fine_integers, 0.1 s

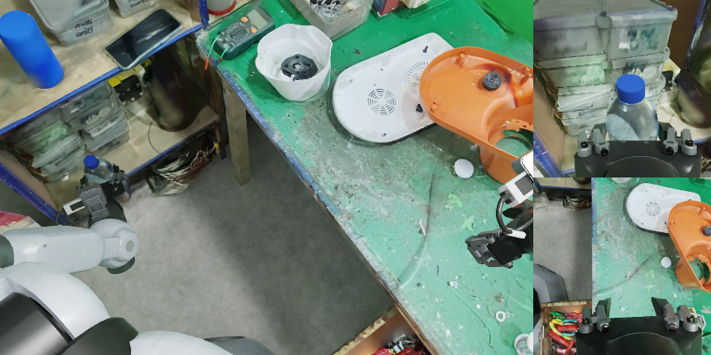R 436 -72 323, 23 20 -95, 95 -27 17, 59. L 224 635 -203, 38 72 -58, 88 -47 0, 67. Camera 107 26 999, 28 23 -93, 64 -77 0
43589,-7158,32338,-24462,-18847,-4786,5920,22387,63547,-20324,-20911,-12537,-10767,6722

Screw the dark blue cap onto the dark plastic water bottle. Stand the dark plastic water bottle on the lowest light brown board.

43591,-7169,32332,-24452,-18834,-4792,6040,24564,68969,-21355,-20761,-12690,-10676,4011
